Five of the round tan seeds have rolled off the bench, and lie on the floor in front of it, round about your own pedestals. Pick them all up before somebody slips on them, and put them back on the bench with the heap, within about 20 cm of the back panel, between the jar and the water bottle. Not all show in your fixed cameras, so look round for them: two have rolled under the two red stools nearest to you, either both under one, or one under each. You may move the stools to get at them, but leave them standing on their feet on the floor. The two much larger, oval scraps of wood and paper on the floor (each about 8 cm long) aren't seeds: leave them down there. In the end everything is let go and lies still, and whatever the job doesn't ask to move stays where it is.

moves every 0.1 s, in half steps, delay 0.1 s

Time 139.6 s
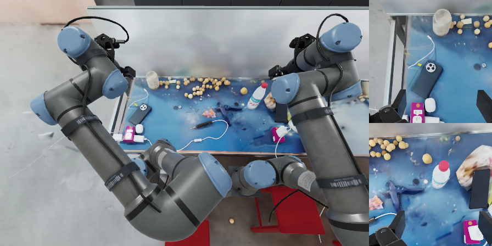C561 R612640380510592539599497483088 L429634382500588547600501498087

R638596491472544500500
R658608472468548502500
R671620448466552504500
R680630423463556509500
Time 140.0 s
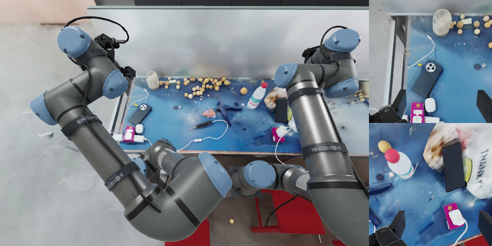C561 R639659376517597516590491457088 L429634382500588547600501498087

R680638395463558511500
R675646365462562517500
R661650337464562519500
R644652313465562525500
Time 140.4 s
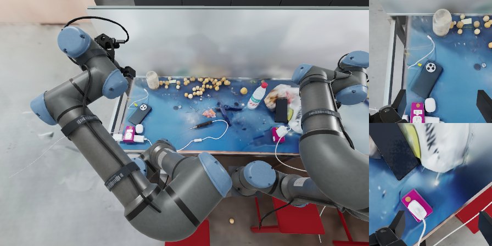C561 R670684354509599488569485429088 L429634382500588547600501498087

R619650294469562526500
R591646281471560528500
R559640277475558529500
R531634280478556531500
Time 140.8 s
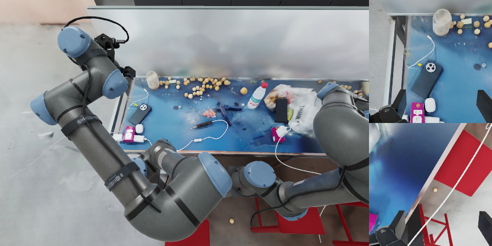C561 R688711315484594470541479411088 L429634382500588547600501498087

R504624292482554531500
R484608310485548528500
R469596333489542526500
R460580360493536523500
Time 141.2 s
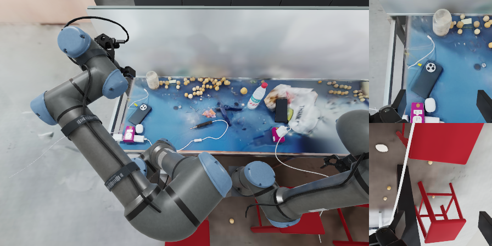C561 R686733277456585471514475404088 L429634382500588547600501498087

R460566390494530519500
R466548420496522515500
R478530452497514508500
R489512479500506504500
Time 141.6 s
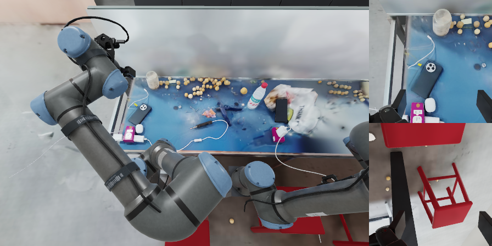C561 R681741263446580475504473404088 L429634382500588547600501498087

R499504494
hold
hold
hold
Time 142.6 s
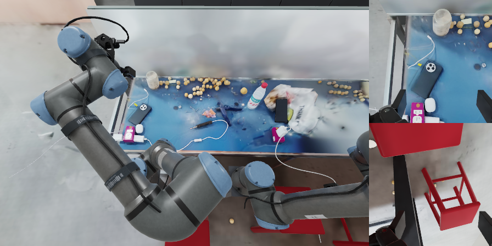C561 R686753252445583486488475404088 L429634382500588547600501498087

R521676316506560485500
R495694297506564485500
R466700295504564485500
R440692308502560486500
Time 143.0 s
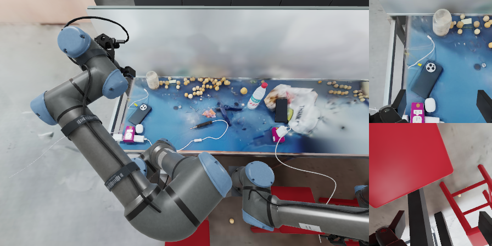C561 R687786217452587509450482415088 L429634382500588547600501498087

R427670336500552486500
R426634376501542490500
R448586424501526494500
R474540467500512498500
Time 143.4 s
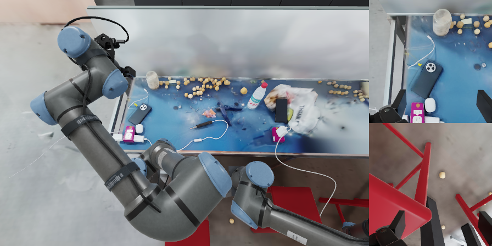C561 R675812192463590522427486433088 L429634382500588547600501498087

R495510493
hold
hold
hold
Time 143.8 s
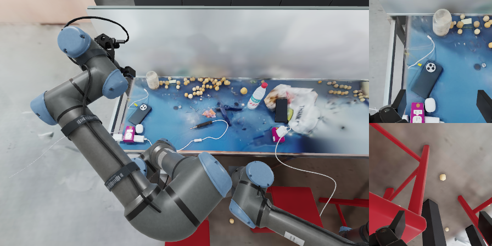C561 R674813191464591522426486434088 L429634382500588547600501498087

hold
R494512497500502500500
R480544488502508500500
R459592475504516498500
R435640466508526497500
R407680465510532497500
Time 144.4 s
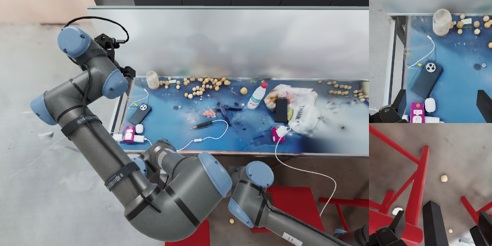C561 R666831187468590528419489442088 L429634382500588547600501498087

R382710474510538497500
R356730492509540495500
R337738516509544495500
R326736542511544493500
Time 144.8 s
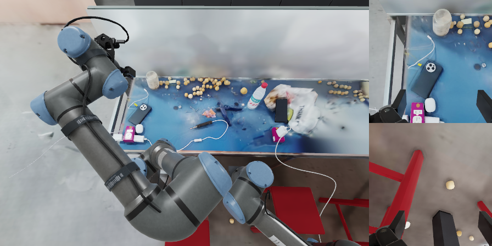C561 R640872186479589541407495464088 L429634382500588547600501498087

R325724568511544493500
R334702589509540493500
R351672601507536495500
R378638602505530495500
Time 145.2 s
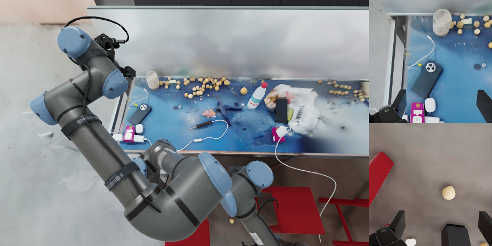C561 R614904199492587548401500485088 L429634382500588547600501498087

R410600586505524495500
R445560557503516496500
R477526525502508498500
R495506507
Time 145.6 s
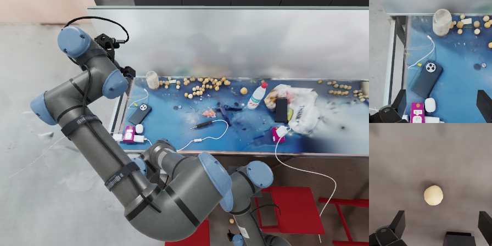C561 R602918211500586551400502497088 L429634382500588547600501498087

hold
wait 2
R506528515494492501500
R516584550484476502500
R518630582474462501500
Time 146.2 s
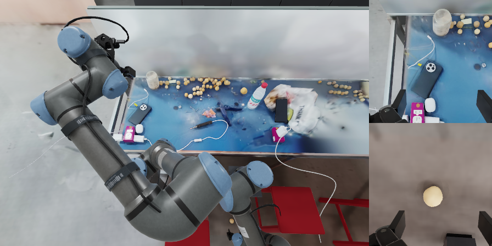C561 R603923214498588548400502491088 L429634382500588547600501498087

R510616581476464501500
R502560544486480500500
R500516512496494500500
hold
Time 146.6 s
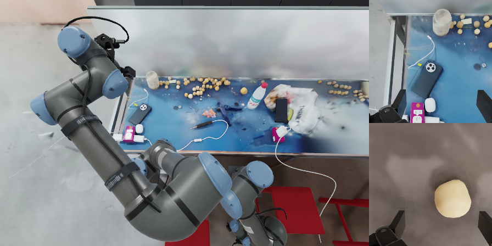C561 R604938224490592537403500476088 L429634382500588547600501498087

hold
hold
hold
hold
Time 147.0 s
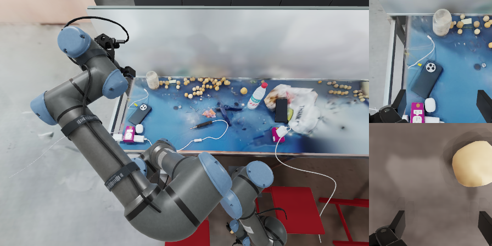C561 R604938224490592537403500476088 L429634382500588547600501498087

hold
R501502460490516499500
R494502388469544496500
R488500356461556495500
R488498403473538497500
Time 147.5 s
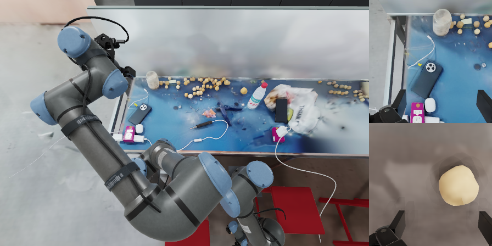C561 R603938207500597523400500499088 L429634382500588547600501498087

R494500470492512499500
hold
hold
hold
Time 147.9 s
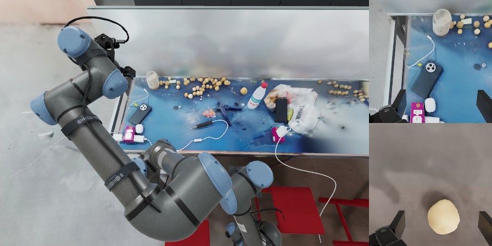C561 R603938205500598521400500502088 L429634382500588547600501498087

hold
R498500502500500500460
R498500500500500500460
R498500500500500500460
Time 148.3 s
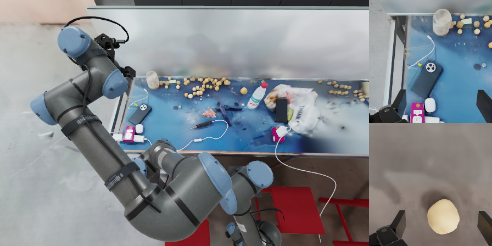C561 R602938205500598521400500502068 L429634382500588547600501498087

R500500500500500500460
R500500500500500500460
R498500500500500500460
R498494500500500500465
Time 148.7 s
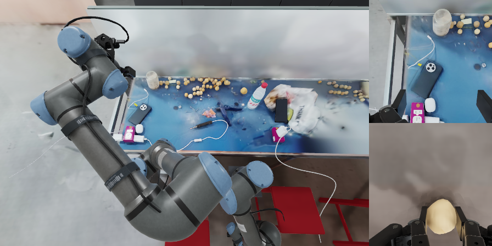C561 R602937206500598521400500502036 L429634382500588547600501498087

R501498496500500500465
R498496500500500500465
R500498496
R503466506511500505490
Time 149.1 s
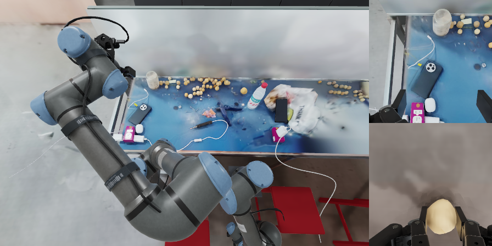C561 R602937206500598522400500502036 L429634382500588547600501498087

R506434517522502511490
R515402522528502515490
R515396524528502515490
R515388526528498515490
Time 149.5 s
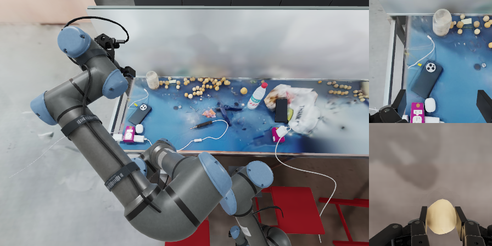C561 R603923210493593535400492502036 L429634382500588547600501498087

R518382528526498517490
R518376530524496517490
R520374528522496515490
R520372528520494516490
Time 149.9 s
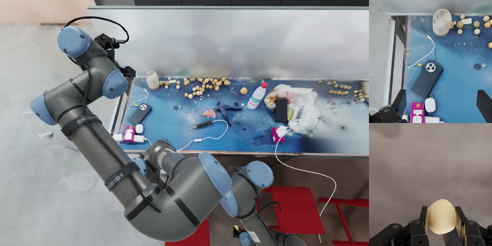C561 R606899216482584551402480497036 L429634382500588547600501498087

R522372530518494514490
R526372529516492514490
R526372529516492514490
R528370529514490514490
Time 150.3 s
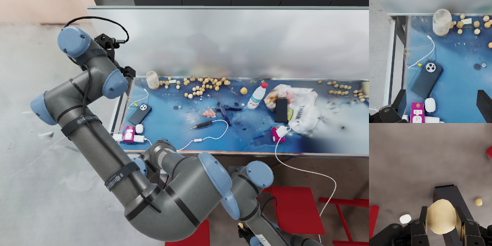C561 R609879221473577558404473491036 L429634382500588547600501498087

R526370529512490515490
R528370529510488513490
R530372529510488513490
R532372530507486511490
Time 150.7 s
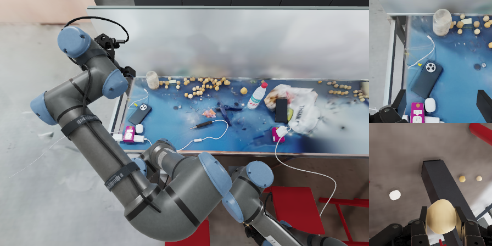C561 R614855227462570561408466482036 L429634382500588547600501498087

R534372530507486509490
R534372530505484509490
R536374530505484509490
R536376534501482508490
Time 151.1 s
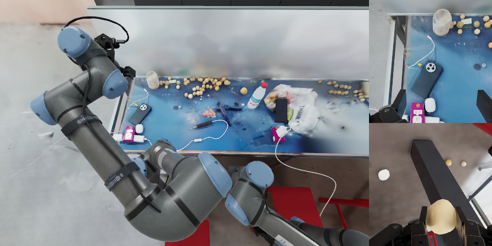C561 R619833233452564560412461472036 L429634382500588547600501498087

R538376533501482506490
R539378537499480506490
R543380537499480506490
R543382541498478502490
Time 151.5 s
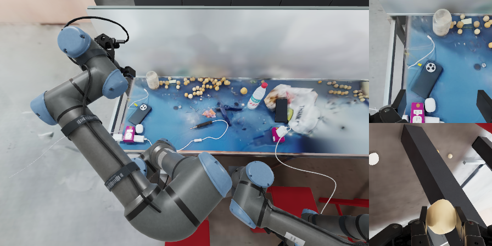C561 R626811239442562553418457462036 L429634382500588547600501498087

R545382541498478500490
R546384545498476498490
R548386546496476499490
R547390553496474497490
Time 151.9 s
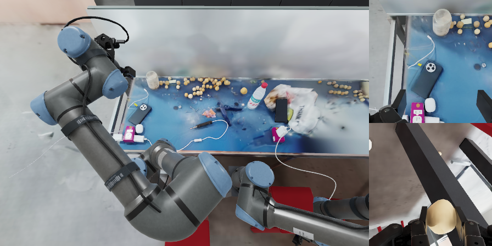C561 R635787248435563542426456450036 L429634382500588547600501498087

R549392554495474495490
R548394559495474491490
R548396559495474489490
R546398563494474487490
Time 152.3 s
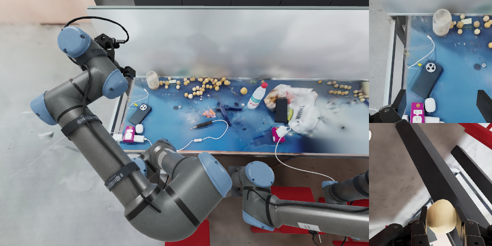C561 R644768259433568529432459439036 L429634382500588547600501498087

R546400565496474486490
R543400569496474484490
R541402573498472482490
R538402578499472480490
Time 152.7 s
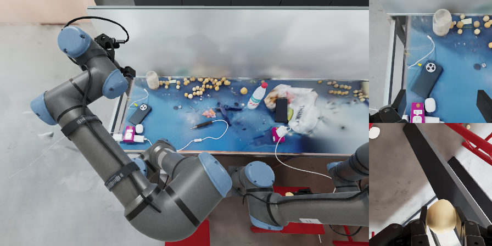C561 R651753270435574517439463430036 L429634382500588547600501498087

R536404578499472480490
R530404581501474480490
R528404581501474478490
R523402584505476475490
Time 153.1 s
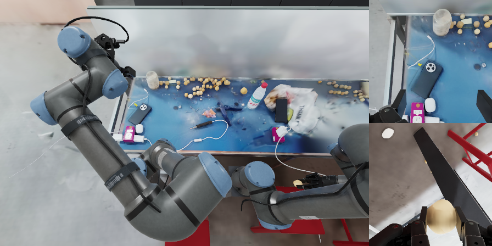C561 R657734286445583507448472419036 L429634382500588547600501498087

R519402584505476475490
R513400585507476477490
R509400586507474477490
R505434554506484483490
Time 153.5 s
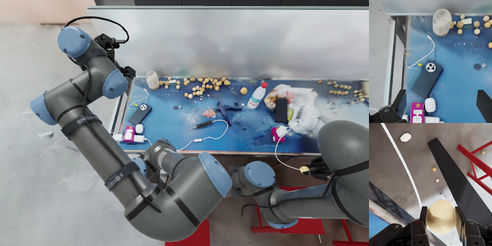C561 R659716301457590503458482411036 L429634382500588547600501498087

R501472524503492492490
hold
hold
hold
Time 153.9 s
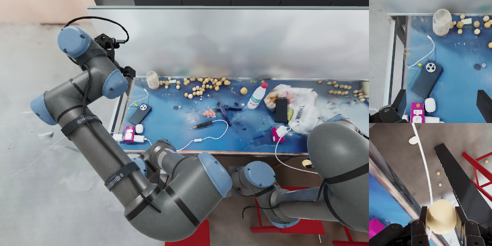C561 R660714303458591503459484410036 L429634382500588547600501498087

R503496510
R513486541501492496490
R525468588505482489490
R530450641508470485490
R523432685512464480490
R504416723515458478490
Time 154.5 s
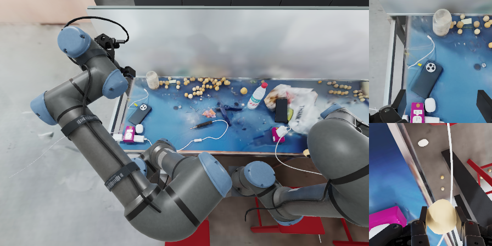C561 R664707324466594501472490404036 L429634382500588547600501498087

R473402751519454477490
R435388768524450479490
R393380771526448483490
R417422672517466490490
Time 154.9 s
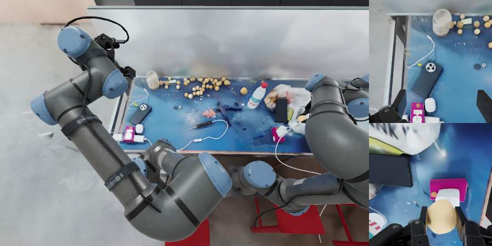C561 R652686376478597506505507400036 L429634382500588547600501498087

R395420658517468492490
R365410658519464494490
R377418642517468494490
R371424615518472496490
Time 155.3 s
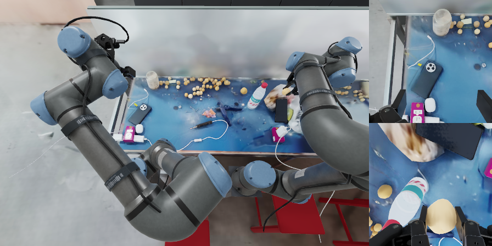C561 R632672400480597512525517405036 L429634382500588547600501498087

R362424602518472498490
R320400621522464497490
R359422580516474500490
R409452546510484501490
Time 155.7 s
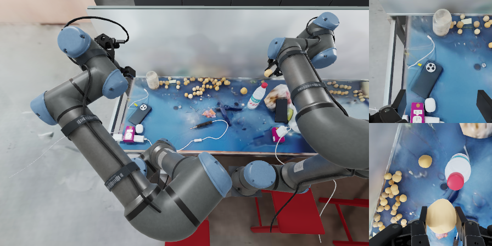C561 R607658417479596519541526412036 L429634382500588547600501498087

R460480519504494500490
R489494505
hold
hold
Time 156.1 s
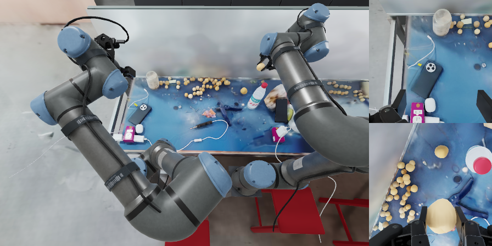C561 R602656420479596520543527414036 L429634382500588547600501498087

hold
R493518511498498500490
R475568539492496501490
R449638573484494498490
R421706593475494497490
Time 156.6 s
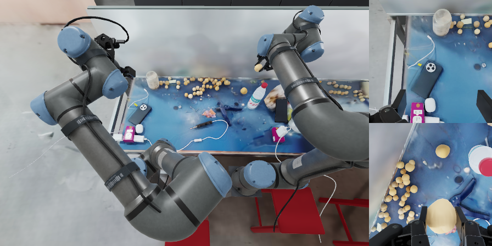C561 R598667426478596515545524414036 L429634382500588547600501498087

R402750589471492494490
R396772569471492494490
R400762541473490491490
R419720516479492493490
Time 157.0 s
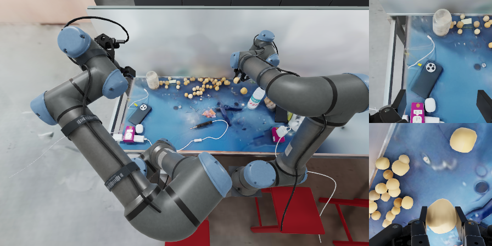C561 R580713439482598497550506414036 L429634382500588547600501498087

R446644503485494496490
R476566499494498499490
R494516501
hold
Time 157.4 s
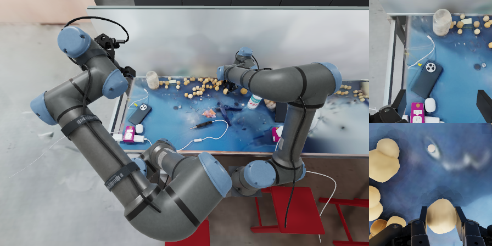C561 R573731439484598490552500415036 L429634382500588547600501498087

hold
hold
R500500502500500500531
R500498500500500500531
R500498500500500500531
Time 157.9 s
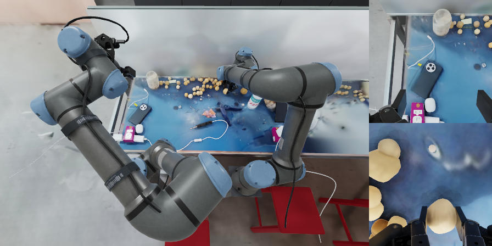C561 R573731440484598490552500415045 L429634382500588547600501498087

R500500498500500500521
R504462503506502503508
R509426507513504506500
R513396510517506510500
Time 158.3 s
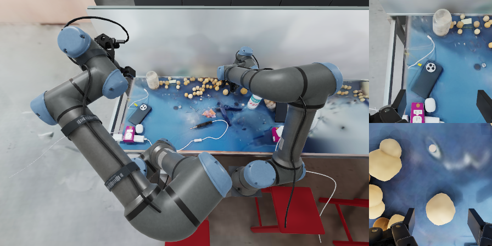C561 R574725440482598494551504414067 L429634382500588547600501498087

R513396506516506512500
R513396504516506512500
R514396500516504512500
R516396496517504510500
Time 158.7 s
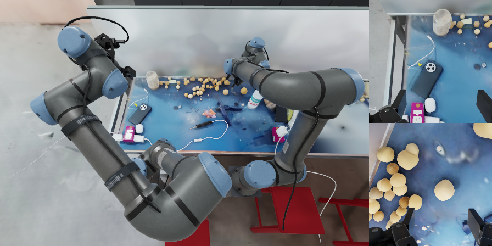C561 R576704441475597506547517414067 L429634382500588547600501498087

R515396494517504510500
R509434495511502507500
R504472500
hold
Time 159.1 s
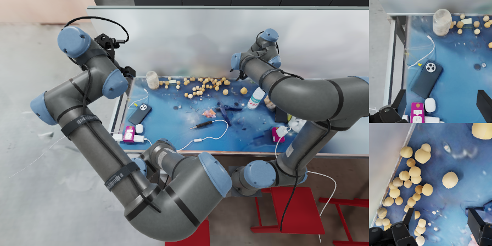C561 R578694440471595512545525414067 L429634382500588547600501498087

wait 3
L490508499498498498500
L460528499490494497500
L415562495479486493500
L371598484468480488500
